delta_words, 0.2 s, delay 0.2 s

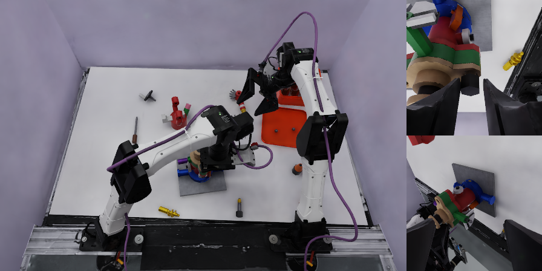R 161 769 576, -66 75 4, 75 66 -6, 81. L 11 803 365, 0 100 0, 4 0 -100, 27. Camera 965, 0 86 51, 100 0 0

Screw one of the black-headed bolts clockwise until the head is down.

R right 0 tipaway 0 open 1 L right 1 tipaway 0 close 19
